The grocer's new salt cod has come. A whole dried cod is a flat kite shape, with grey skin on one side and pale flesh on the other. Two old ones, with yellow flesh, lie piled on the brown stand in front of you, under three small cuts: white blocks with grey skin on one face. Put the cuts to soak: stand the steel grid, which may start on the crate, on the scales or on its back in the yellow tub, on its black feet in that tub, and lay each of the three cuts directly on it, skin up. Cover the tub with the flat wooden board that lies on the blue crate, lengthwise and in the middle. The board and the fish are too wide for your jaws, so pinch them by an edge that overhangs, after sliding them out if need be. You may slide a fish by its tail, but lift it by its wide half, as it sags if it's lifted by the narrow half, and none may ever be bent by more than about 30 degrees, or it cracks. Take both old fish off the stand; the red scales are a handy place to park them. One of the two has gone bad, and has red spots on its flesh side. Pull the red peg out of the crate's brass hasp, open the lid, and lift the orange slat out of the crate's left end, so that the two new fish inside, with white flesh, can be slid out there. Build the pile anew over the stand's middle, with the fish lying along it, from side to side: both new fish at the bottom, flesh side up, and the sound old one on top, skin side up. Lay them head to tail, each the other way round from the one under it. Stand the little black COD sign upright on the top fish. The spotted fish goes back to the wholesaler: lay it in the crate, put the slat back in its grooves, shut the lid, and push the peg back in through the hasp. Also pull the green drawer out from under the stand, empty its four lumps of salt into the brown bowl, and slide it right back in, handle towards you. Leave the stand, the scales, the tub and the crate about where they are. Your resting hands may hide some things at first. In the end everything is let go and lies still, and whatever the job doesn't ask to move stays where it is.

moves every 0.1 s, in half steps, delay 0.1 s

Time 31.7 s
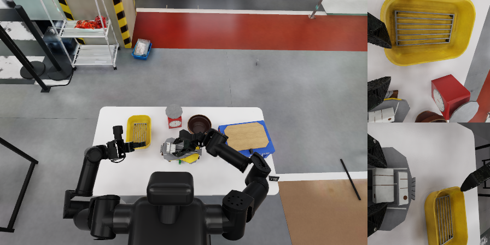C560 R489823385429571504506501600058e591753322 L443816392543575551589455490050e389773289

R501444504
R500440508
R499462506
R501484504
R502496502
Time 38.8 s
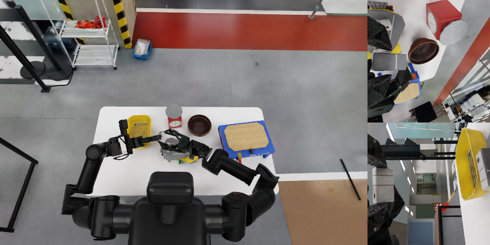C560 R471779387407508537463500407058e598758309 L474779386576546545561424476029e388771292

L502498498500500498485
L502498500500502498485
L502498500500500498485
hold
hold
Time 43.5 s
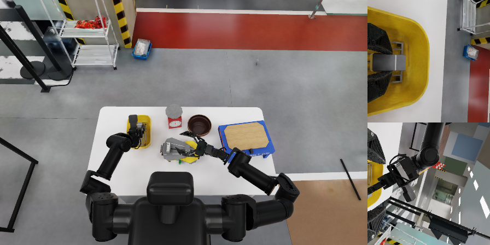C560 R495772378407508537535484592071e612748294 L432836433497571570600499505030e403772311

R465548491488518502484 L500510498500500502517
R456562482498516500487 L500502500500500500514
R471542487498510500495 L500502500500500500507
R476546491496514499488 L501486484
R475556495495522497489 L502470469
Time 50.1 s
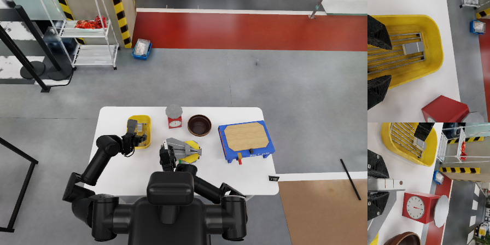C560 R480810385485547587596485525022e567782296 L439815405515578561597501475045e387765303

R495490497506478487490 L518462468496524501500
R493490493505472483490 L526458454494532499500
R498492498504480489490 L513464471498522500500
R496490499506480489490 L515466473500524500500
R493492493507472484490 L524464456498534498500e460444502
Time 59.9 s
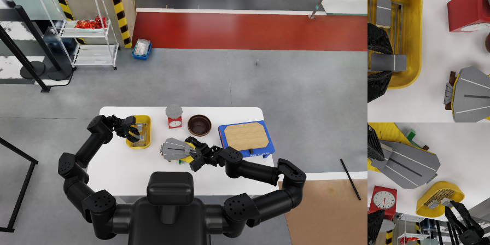C560 R511798381443565551469426559081e616727305 L434826406550586503506500400030e387747322

R542506518491530487500 L489564506
R540506517491532487500 L493562497
R538504517492532489500 L495548495
R538506517494532489500 L497524496500500502517
R540508517494534489500 L499510496500500502517
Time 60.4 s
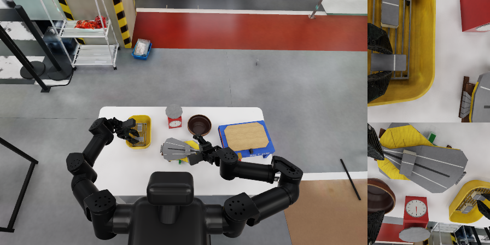C560 R523801386466573559479433571082e613729309 L433836407550587503506500400030e392750325

R540508515494534491500e470534533 L485478495500500500514
R540506517495534495500e471536526 L466452494498500500507
R520506506496520499500 L473462499
R527502511498520502500 L480458502
R546504517497530505500 L473450495
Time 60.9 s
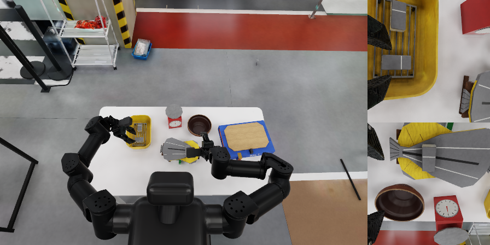C560 R534802390487577562496437578082e608735315 L429830407550587503506500400045e389748323

R533504514499522504500 L474460501e483492487
R531502512500522508500 L492486502e495504493
R547504511498530513500 L505502495
R558500517502534518500 L503504495
R556502515504532522500 L501502496
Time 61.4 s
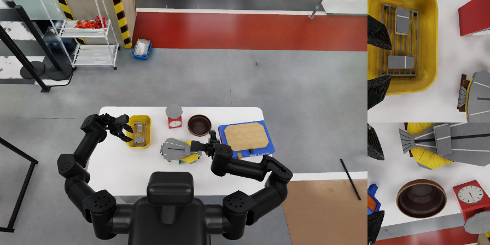C560 R546802394496577564523439576082e608742310 L426824407550587503506500400045e386746322

R562502512503532524500 L499502496
R561504510503532524500
R564500514505532524500
R559504511503532526500
R560502513503532526500
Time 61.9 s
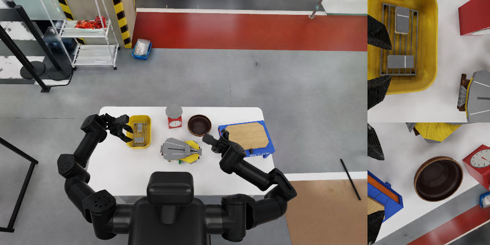C560 R560802397498574567551443564082e609751298 L426824407550587503506500400045e386746322

R560502513503532526500
R564502514503532526500
R568502513501530526500e495520466
R572502514501526526500e504508469
R581500517501526524500
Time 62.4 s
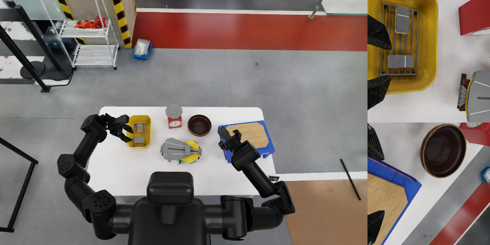C560 R577802402499572569579458544082e608758288 L426824407550587503506500400045e386746322

R559504509500518518500
R553502508500514518500
R561504508498512523500
R573502510498514521500
R577502509496514521500
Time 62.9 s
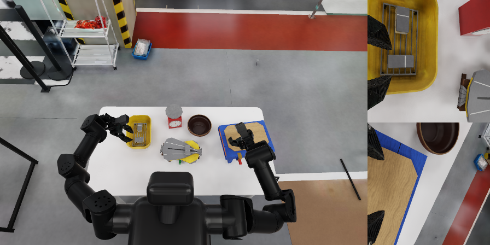C560 R593802404495572569591475533082e609758283 L426824407550587503506500400045e386746322

R576502511496514523500
R582500512498514521500
R550500506500508512500e510484500
R551498508498508513500
R561502508498510519500
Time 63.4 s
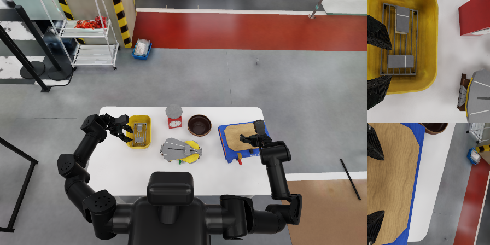C560 R607803406488572568596491526082e611755283 L426824407550587503506500400045e386746322

R576500511498512521500
R551500508499508515500
R542498508498506511500
R534500506498506511500
R538500505500506510500
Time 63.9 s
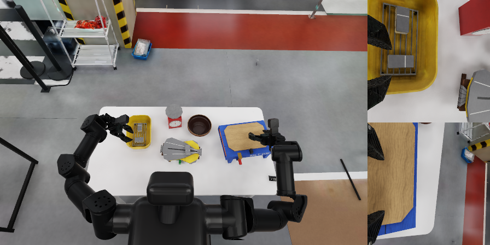C560 R619803408484571568598504520082e612752286 L426824407550587503506500400045e386746322

R525500505500504508500
R523502504497504507500
R515500503499502506500
R515500503499502504500
R515502503499502504500
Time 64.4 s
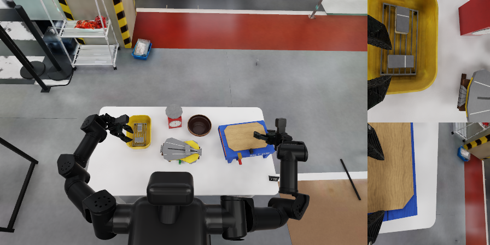C560 R626803409481571568598511516082e613750289 L426824407550587503506500400045e386746322

R515500503499502504500
R515502501499502504500
R509500502
hold
hold
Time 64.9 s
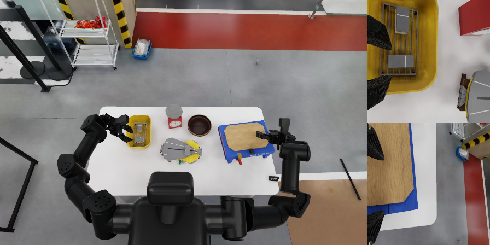C560 R629803410480570568598513515082e613749290 L426824407550587503506500400045e386746321

hold
hold
L510500498506508501500
L517498495510516500500
L529496490515526501509
L533496491519532502509
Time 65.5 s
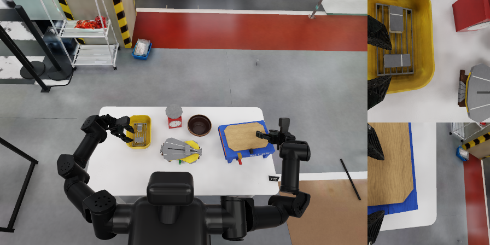C560 R628803410480570568598513515082e613749290 L429824406550587503495506400047e386746321

L537496491518534500512
L535498489518532500508
L535498491518532500510
L536496489518534500508
L537496491519534502510
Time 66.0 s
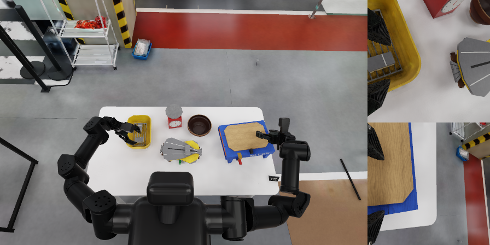C560 R628803410480570568598513515082e613749290 L438823403550587503465523409062e386747321

L535494493519532502507
L539492492520532500508
L539492492520534500505
L537494491518534500505
L537494493518532500500
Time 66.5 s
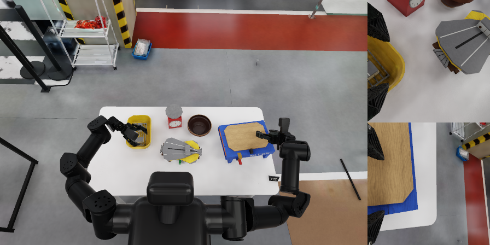C560 R628803410480570568598513515082e613749290 L447821400550587503440537429072e388747323

L535494493518532500500
L537494493518534500500
L536494495520532500500
L535492493520532500500
L535492491519534502500
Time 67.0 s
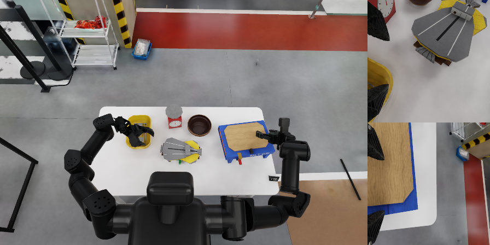C560 R628803410480570568598513515082e613749290 L455820398550586503424546454074e391746326

L539492492518534500500
L538492495518532500500
L535492493518532500500
L537490493520534500500
L539490492520534500500
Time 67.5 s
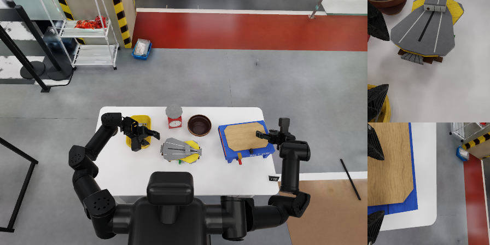C560 R628803410480570568598513515082e613749290 L465819395550587503414550490074e396745330

L542488494518532500500
L542488494518532500500
L539488492520534500500
L539488490520534500500
L541488492518534500500
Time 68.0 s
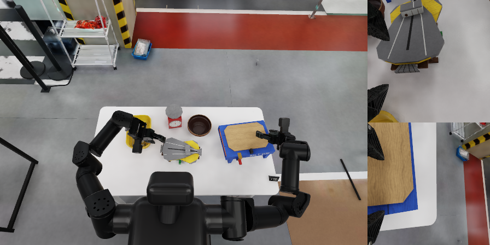C560 R628803410480570568598513515082e613749290 L473818393550587503415548521074e399744333

L543488491518534500500
L541488492520534500500
L540490488518534500500
L540492486518534500500
L540490488518536500500
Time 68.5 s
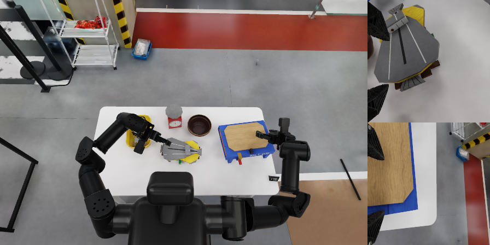C560 R628803410480570568598513515082e613749290 L483816391550586503427540556074e403742336

L538492488518536500500
L541490490520534500500
L538492488521534502500
L538492486519534502500e507476513
L540492488518534500500e509476513
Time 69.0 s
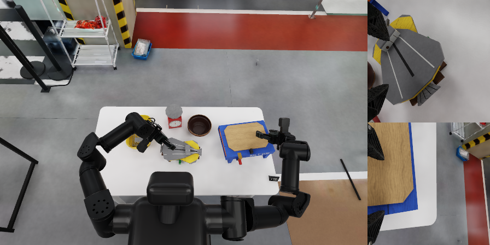C560 R628803410480570568598513515082e613749290 L493815388551586502448528581074e405738338

L536494489521534502500
L536496487519534502500
L538494486518534500500
L521496494511520502500
L519496492509518502500
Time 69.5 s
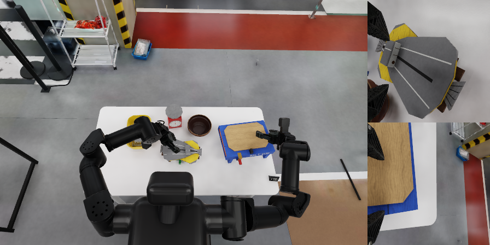C560 R628803410480570568598513515082e613749290 L501813386551586502472514595074e407734340

L522496496513522502500
L525496491512522500500
L513498493506512501500
L509498496506510501500
L512496498506512501500
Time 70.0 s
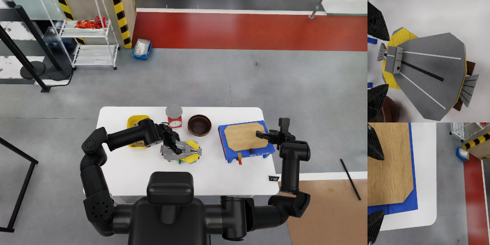C560 R628803410480570568598513515082e613749290 L505813385550586502485506599074e408733342

L515498495506514501500
L516496497508512500500
L515498495508512500500
L509498496506510501500
L504498497
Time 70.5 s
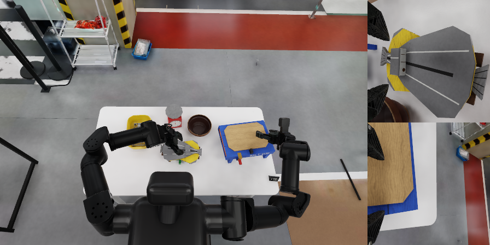C560 R628803410480570568598513515082e613749290 L509812384551586502496500600074e410732342

hold
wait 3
L504512501
L508524500
L510538500
L513544502498502500500
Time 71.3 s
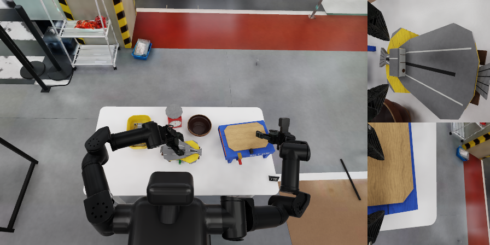C560 R628803410480570568598513515082e613749290 L510816384550586502497499600074e412733343

L516544501
L518542500
L512528500
L504516499
L500506502500498500468
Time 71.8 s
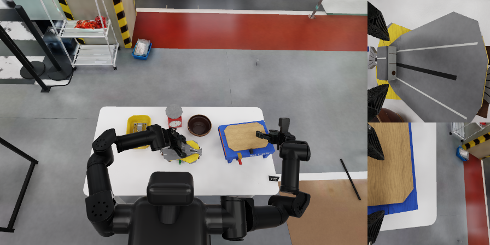C560 R628803410480570568598513515082e613749290 L514823384550586501498500600074e416737343

L500504502500498500468
L500502502500498500474
L500502502500500500485
L500502500500500500485
L498502500500500500485
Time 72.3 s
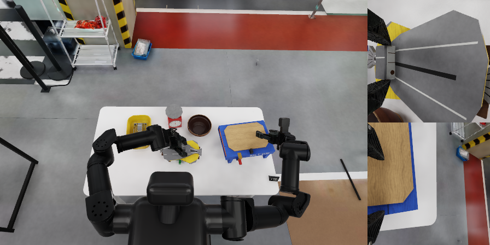C560 R628803410480570568598513515082e613749290 L514824384550586501497500600058e416737343

L498482500
L498462500
L503444504
L503442504
L503464504
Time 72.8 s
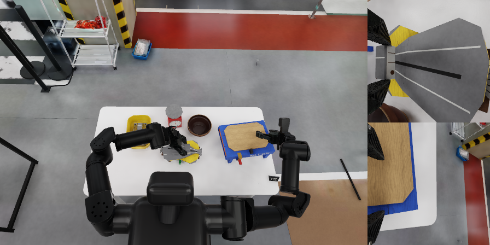C560 R628803410480570568598513515082e613749290 L514816384550587501497501600058e415734343

L503486504
hold
hold
L479500506498490502490
L460502514498482502490
L443504521498474502490
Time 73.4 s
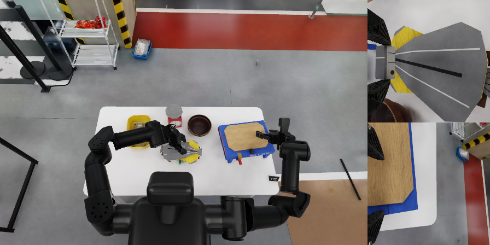C560 R628803410480570568598513515082e613749290 L510814386549587504491501600058e412733343

L435506521497470505490
L450504516498478502490
L453502518498478502490
L441506520497472505490
L449504518498478502490
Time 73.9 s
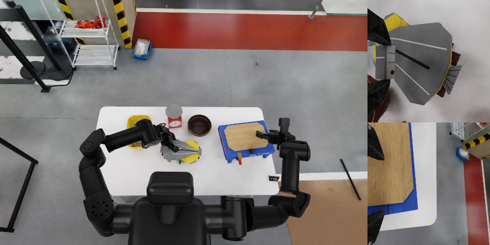C560 R628803410480570568598513515082e613749290 L495816391543589513467502594058e405735340

L449504518498478502490
L439506522499472504490
L451504520498478502490
L449504518496476503490
L437506523497472505490
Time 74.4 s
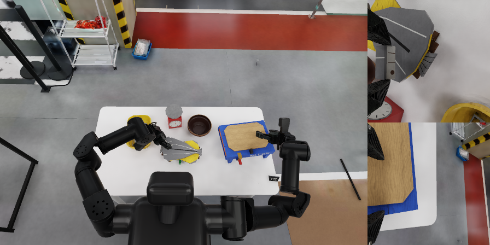C560 R628803410480570568598513515082e613749290 L483817395538590520451502587058e400737336

L445506521498476502490
L447506521498476502490
L439508522498470502490
L449506520498476502490
L451508520498476502490
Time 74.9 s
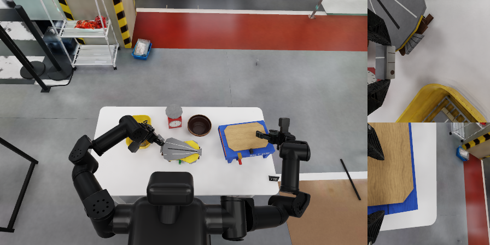C560 R628803410480570568598513515082e613749290 L467819400529592526430501572058e396739333

L442508526500468502490
L455508519500476502490
L460508516502476500490
L454508523504470499490e483506485
L438514529504464499490e480508482
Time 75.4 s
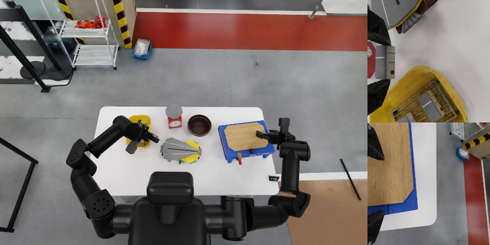C560 R628803410480570568598513515082e613749290 L456820406521592534415500553058e393742330

L440514528504462499490
L446516525504462497490
L446516527505462497490
L446516527505464497490
L448516525504464497490
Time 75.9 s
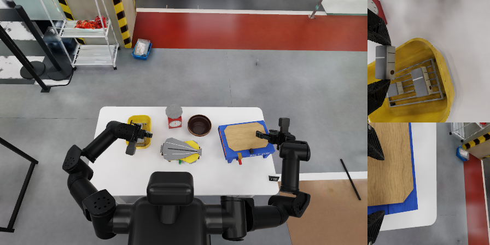C560 R628803410480570568598513515082e613749290 L444823413511590543403499525058e390745326

L448520525504462499490
L448528527506462499490
L468552514504476497490
L485570505502490500490
L493548497
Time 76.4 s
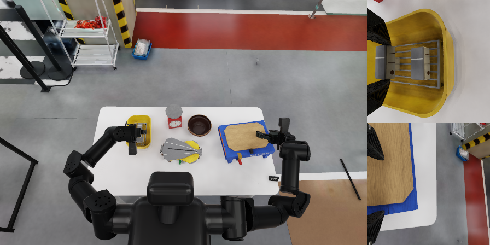C560 R628803410480570568598513515082e613749290 L433832419499587549400500498058e390750322

L497534495
L498528502
L500524498498498500515
L499510496498498500515
L498502500500500500512
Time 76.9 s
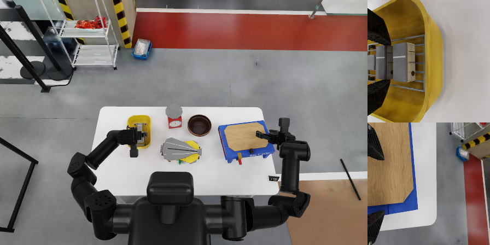C560 R628803410480570568598513515082e613749290 L432838418499588548400500497066e392753322

L498500500500500500506
hold
hold
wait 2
L499474486
L500448471
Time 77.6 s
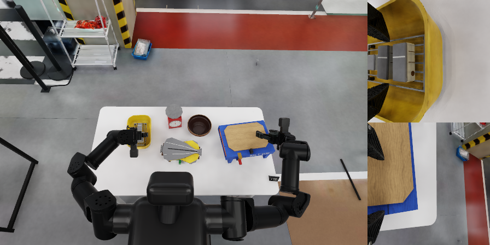C560 R628803410480570568598513515082e613749290 L432838418498588548400500497071e391753322

L506432468
L507434466
L506460480
L505486495
hold
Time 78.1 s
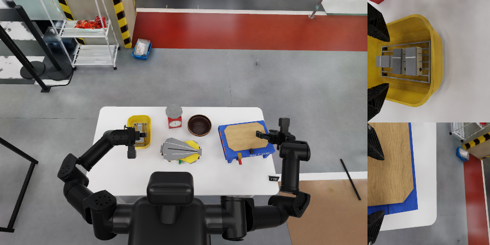C560 R628803410480570568598513515082e613750290 L432825412498588548400500497071e384749317

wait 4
R498522500 L521496494502500489493
R498544500 L540492488504500481493
R493550497 L556490483505500475483
R493542497 L566488481506498470486
R496524499 L550490484506498476490
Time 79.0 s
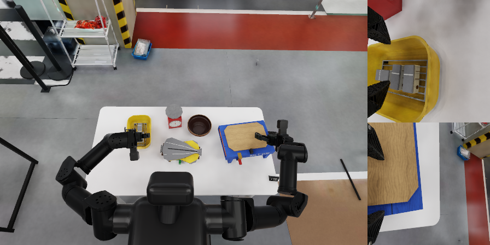C560 R629810410480570568598513515082e612752290 L443823409513585551402518497057e383751314

R481514496 L549492482504500477485
R468506494 L562488482505500473487
R469504496 L550492484504500477491
R464502495 L549492482504500477488
R454502493 L558486482505498473490
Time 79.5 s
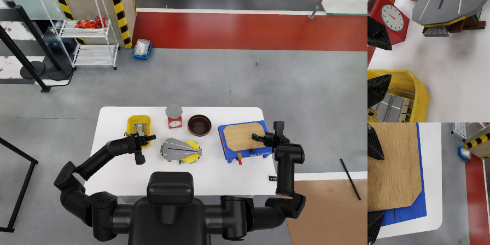C560 R624811409481571568598512515082e610754289 L457820405531578555408538498041e381754308

R456502494 L551492482504500477493
R456504494 L551492482502502477492
R452502493 L560486482502500471494
R456502492 L552490484501500475500
R456502492 L551494482502502477500
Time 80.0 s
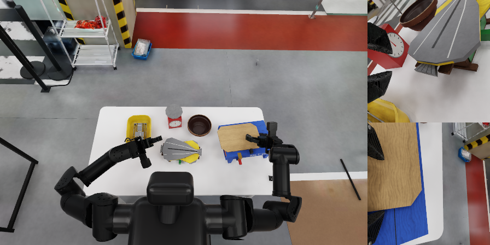C560 R613811408480571568598513515082e608758286 L471817400548568556419558499030e381758304

R454502493 L562486484502502471500
R456502494 L552492484500502478500
R456504494 L552494484500502478500
R454502493 L562486484500502471500
R456502492 L549494482499502476500
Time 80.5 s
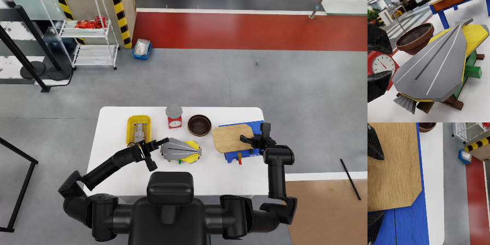C560 R605811407481571568598512515082e606761285 L485814397562555556433574502030e384762302

R481490496 L550496486498502478500
R500478500 L560494486499502474500
R507474503 L558494484499504476500
R507464503 L556502483496504480500
R504458501 L562500486497504476500e540534496
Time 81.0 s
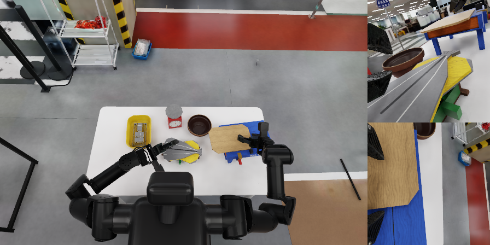C560 R602807406480571567598514515082e606762285 L500811393575540553452588503030e391769300

R507454505 L568498482497506476500e542534496
R505472505 L562504484496506478500
R502488502 L565500487497504476500
L570504484495506476500
L543506489496504489500
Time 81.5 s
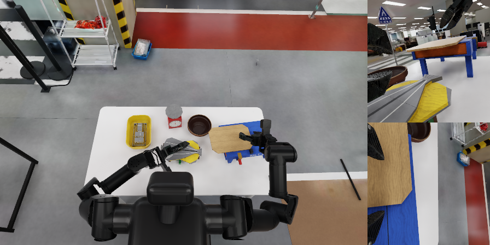C560 R603801406480570568598513515082e607760286 L519810388585522548473596502030e401776300

L541502492498504488500
L557498491498504480500
L568502482496506478500
L543506489498504488500
Re509490494 L534504495498504490500
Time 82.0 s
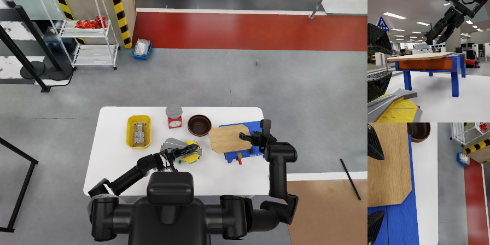C560 R603801406480570568598513515082e607760286 L531810385589511544487599501030e410780302

Re509490494 L534500495500504488500
R504504499 L533500493500504490500
L526504497498502492500
R496502501 L522502498499502494500
L518502496499502496500
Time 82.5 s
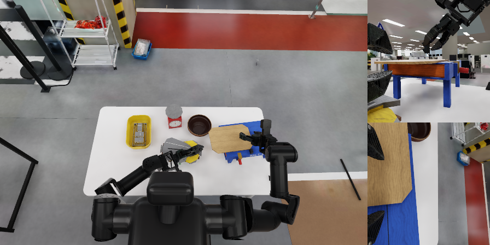C560 R603802406480571568598513515082e608759285 L538810383591504541496600500030e416782304

L514500499499502496500
L514500499499502496500
L514500499499500496500
L516500497501500494500
L510502498
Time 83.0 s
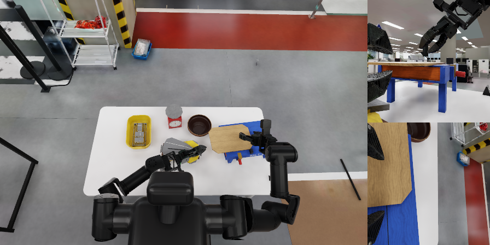C560 R603802406480570568598513515082e608759285 L542809383592500540500600500030e419782304

Re507492495 L502506500
Re507492495
R504502497
hold
hold
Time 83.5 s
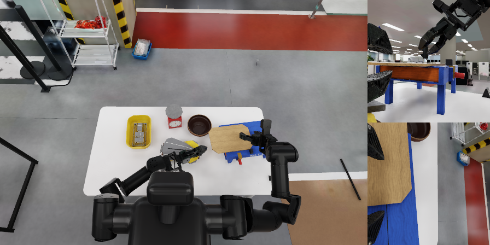C560 R603802406480571568598513515082e609758285 L543809382592499540501600500030e421782304

hold
hold
hold
hold
L511504504
L522506510
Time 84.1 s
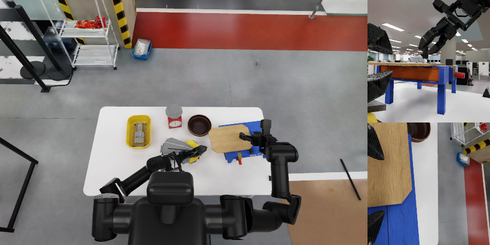C560 R603801406480570568598513515082e609758285 L543810383592500540501600500030e422782305

L535504513
L540504517
L540502518
L538500519e533486532
L523498512e513486526
